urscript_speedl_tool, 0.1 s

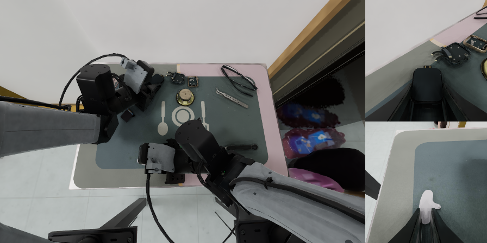R -70 440 22, -82 57 0, 1 1 100, 14. L -79 441 266, 57 45 69, 77 1 -64, 37. Camera 453, 3 95 30, 100 -4 0

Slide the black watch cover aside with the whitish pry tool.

speedl(in_tool([0.000, 0.000, 0.000, 0.00, 0.00, 0.00]), a=5) # right
rq_move(233) # right
speedl(in_tool([0.006, 0.003, 0.003, 0.00, 0.00, 0.00]), a=5) # left
rq_move(172) # left
